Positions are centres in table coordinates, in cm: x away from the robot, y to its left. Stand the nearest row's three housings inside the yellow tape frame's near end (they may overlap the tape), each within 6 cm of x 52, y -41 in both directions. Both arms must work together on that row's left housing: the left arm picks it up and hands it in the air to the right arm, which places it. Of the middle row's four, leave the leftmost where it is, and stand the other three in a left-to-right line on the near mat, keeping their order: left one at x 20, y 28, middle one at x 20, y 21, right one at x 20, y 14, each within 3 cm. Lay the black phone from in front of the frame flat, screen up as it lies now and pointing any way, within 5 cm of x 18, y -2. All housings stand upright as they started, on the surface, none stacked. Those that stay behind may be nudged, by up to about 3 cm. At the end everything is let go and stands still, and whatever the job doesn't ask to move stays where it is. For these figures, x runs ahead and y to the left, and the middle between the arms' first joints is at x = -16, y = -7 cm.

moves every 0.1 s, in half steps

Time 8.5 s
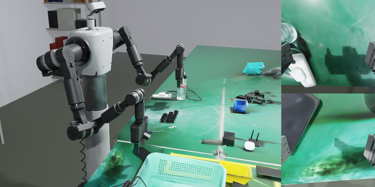C521 R498696577500600498464498407080e432676594 L575680782503600500468501405081e511666776

R503500507500500500462
R498502511500500500462 L501496497
R505504543499498496478 L503496497
R516506573498498494495 L502496499
R523510609497496493500 L502496499
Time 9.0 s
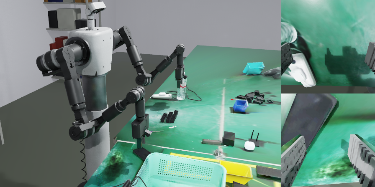C521 R501696588504600497464498407045e432678601 L575680782503600500468501405081e511667776

R526512627497494491500e497518565
R528512637498494488500e495516566
R528512637498494488500
R528512639498494490500
R526512640497494491500
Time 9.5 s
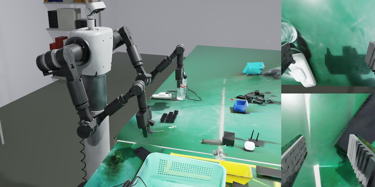C521 R510699622516599494466500406044e432681619 L575680782503600500468501405081e511667776

R526512640496494489500
R527512641498494488500e500498558
R526512640498494490500e505494547
R527512635497492491500
R528510637496492489500
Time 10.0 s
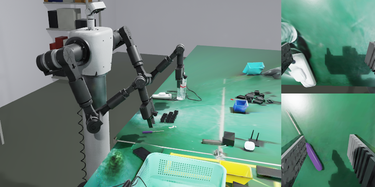C521 R519702658528596492470501405044e433680636 L575680782503600500468501405081e511667776

R528510639498494488500
R526512640498494490500e522480543
R526512638497494491500e530474536
R530510627494492489500
R528508633496492489500
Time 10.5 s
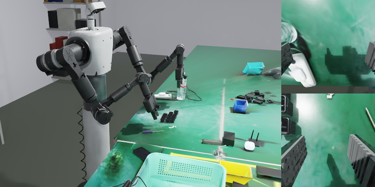C521 R526704689537592492473502404044e437675649 L575680782503600500468501405081e511667776

R522508616497496491500
R517506598497496493500e534466528
R509506559e537474497
R507502519
hold
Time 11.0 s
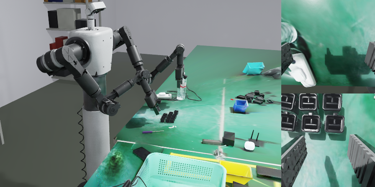C521 R531705711543590492476503403044e444668657 L575680782503600500468501405081e511667776

R499504496
R498504494
R496504495
R499502496
hold
R498506494500506500490
R495510491498512501490
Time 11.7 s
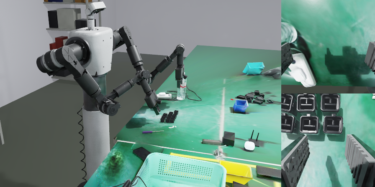C521 R531706710543590490473502404037e444668657 L575680782503600500468501405081e511667776

R495524491499512503495
R496538495500512504500e515494484
R499544496499506503500e521494475
R508540493
R513532489
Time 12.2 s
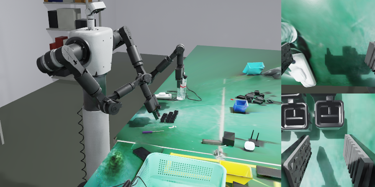C521 R531714709541590487467502406034e445667656 L575680782503600500468501405081e511667776

R517518489
R524508489e528484483
R528502490e535478480
R524496489
R512498493
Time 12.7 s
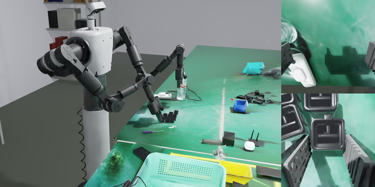C521 R536717707541590487467501406034e450664653 L575680782503600500468501405081e511667776

R506500498500500500490
R503500497500502500490e517490487
R502500499500502500495e514490486
R505498496
hold
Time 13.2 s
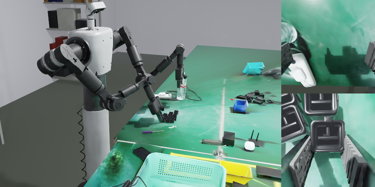C521 R537717707541590487466501406029e452663651 L575680782503600500468501405081e511667776

R500500500500498500506
hold
hold
hold
hold
R500492500 L499502496500504500462
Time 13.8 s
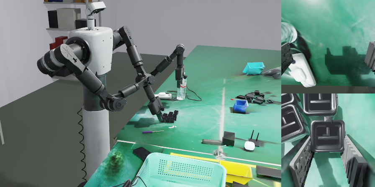C521 R537717707541590487467501406029e452663651 L575680782503600500468501405073e511667776

R500482500 L496502495500508500462
R500460500 L488508485501526502477
R500440500 L482514475501542502495e495522534
R504448494e528478483 L474522465503558501500e491530544
R507466489e528480477 L470526464505568502500
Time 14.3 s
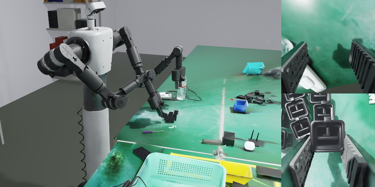C521 R536707707540591488467502406029e455661650 L572682776503600499441500419045e510670781

R513482455 L468528461503572503500
R512494429 L469526458503572503500
R516500394 L468528459505572502500
R521502373 L467528457504574500500e497518544
R523502357 L467528457504574500500e502516546
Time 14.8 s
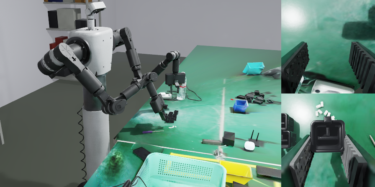C521 R540705684541591488468502405029e456663631 L563689763500600500402500482045e508676789

R523502355498504501500 L469526462506572500500
R523502355 L470526460504572500500
R523500355 L469526458504574500500
R522500353 L468526459506574498500
R521500356 L468526459504572499500
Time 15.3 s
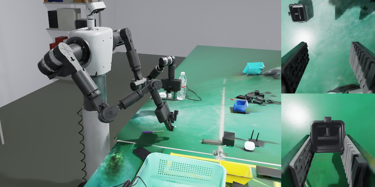C521 R545705649540591487467501406029e452663606 L555695751502600503413500549045e509677797

R521500356 L470528460504572499500
R521500356 L470526460503572497500
R520500354 L469526458505572496500
R518500354e472490436 L469526458505574496500
R518500354e475490443 L469526458503574497500
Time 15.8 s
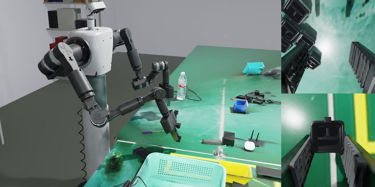C521 R551704614541590487468501405029e447660587 L547702739506600502465500594045e513676803

R520498358500504500500 L470524460503572497500
R518500359 L470526460503572497500e511494507
R519498361 L472526459500572496500e505498502
R513508386 L473522463499560498500
R511514408 L479518472501550497500
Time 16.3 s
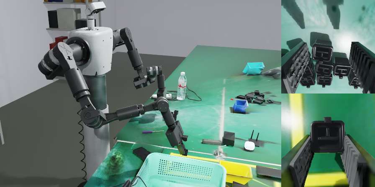C521 R556706582540591486466501406029e443655575 L539708728509600497527500596045e516675805

R506530449 L490510485501530497500
R502542476e493516511 L495504493499512498500e474516486
R500544494e494522517 Le463524482
R498542501 L492504495
R499526503
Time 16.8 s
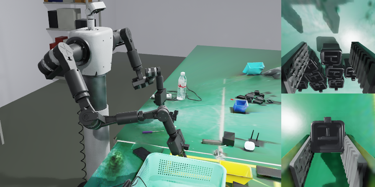C521 R556715576540590486465500406029e442657576 L538709726510599496537500593045e513677803

R498514501
R501506502500502500514 Le475514484
R501504502500502500514 Le470516481
R501502502500500500506 L492502496
hold
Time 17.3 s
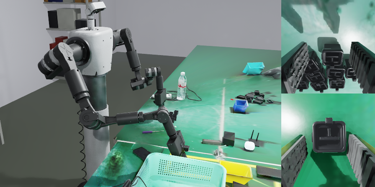C521 R556716576540590485465500406042e442658577 L538709726510599496537500593045e510678801

hold
hold
hold
hold
hold
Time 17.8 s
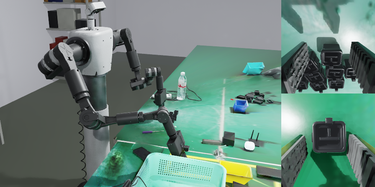C521 R556716576540590485465500406042e442658577 L538709726510599496537500593045e510679801

hold
hold
R500494500 L497502503500502500490
R500488500 L494506507500502500490
R500466500 L491516510500500500495
R500444500 L490526512e468518506
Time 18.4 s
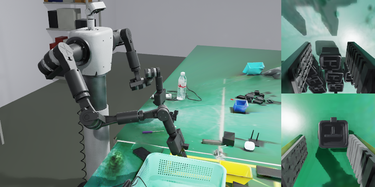C521 R556713578539591486465500406042e442657576 L537711728510599496537500593037e508680803

R503434497 L495532508e467520502
R503434497 L496536501
R503454497 L509524497
R503474497 L515514494
R502490499 L519504493e496500484
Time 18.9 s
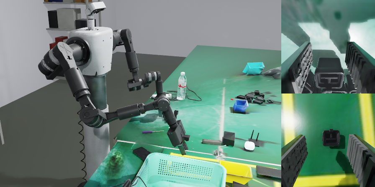C521 R557702577540591486466500406042e444653574 L538717728510599496538500593036e504682803

L519500493e495500481
L511500494
L506500498
L504500499500502500488
L502500499500502500488
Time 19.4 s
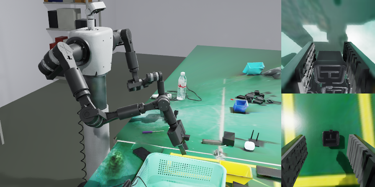C521 R557701577540590486465500406042e444653574 L540717727510599496538500592030e504682801

L502498499500500500494e493502492
L502498499500500500495e493502492
L499500498500500500495
hold
L500500500500500500506
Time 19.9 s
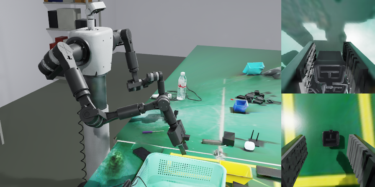C521 R557701577540590486465500406042e444653574 L541717726510599496538500592029e503682800

hold
R498498507 L500492500
R497496514501502502500 L500482500
R490488547504510511500 L500458500
R484480577510516520500 L501438497
